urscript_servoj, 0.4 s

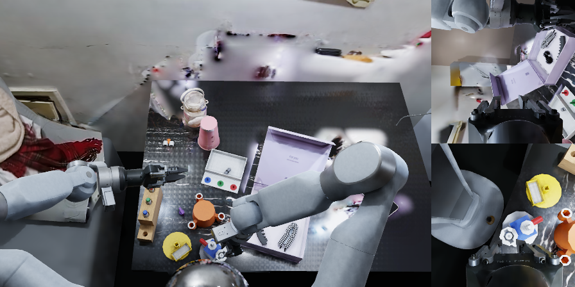R joints 49 74 -112 122 65 -25 -17, 259 -41 111, -9 19 -98, 91 42 0, 25. L joints -70 -38 148 -111 14 -28 -40, 436 92 320, 25 -93 -28, -15 25 -96, 34. Camera -31 -5 1344, 49 0 -87, 3 -100 1
servoj([0.8547, 1.2852, -1.9634, 2.1370, 1.1351, -0.4440, -0.2919]) # right
rq_move(193) # right
servoj([-1.2147, -0.6675, 2.5767, -1.9299, 0.2477, -0.4974, -0.6909]) # left
rq_move(171) # left

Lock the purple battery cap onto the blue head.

servoj([0.9134, 1.1035, -1.9966, 2.2402, 1.1512, -0.3950, -0.2082]) # right
rq_move(157) # right
servoj([-1.2494, -0.7697, 2.5840, -1.9826, 0.0937, -0.4484, -0.4368]) # left
rq_move(169) # left
